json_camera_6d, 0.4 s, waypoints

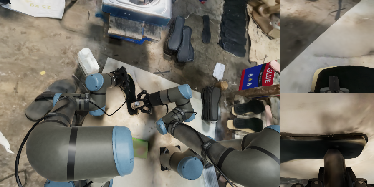R -29 67 930, -84 26 48, 26 96 -9, 36. L -82 -91 970, 42 -13 90, 32 95 -1, 0. Camera 955, 31 -12 -94
{"right": {"position": [-0.029, 0.067, 0.930], "rotation": [0.481, -0.050, 0.875, 0.255, 0.963, -0.085], "gripper": 0.036}, "left": {"position": [-0.082, -0.091, 0.970], "rotation": [0.850, -0.294, -0.438, 0.323, 0.947, -0.010], "gripper": 0.000}}

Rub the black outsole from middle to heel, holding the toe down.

{"right": {"position": [-0.028, 0.078, 0.931], "rotation": [0.486, -0.045, 0.873, 0.258, 0.962, -0.094], "gripper": 0.000}, "left": {"position": [-0.083, -0.089, 0.973], "rotation": [0.850, -0.300, -0.432, 0.327, 0.945, -0.014], "gripper": 0.000}}
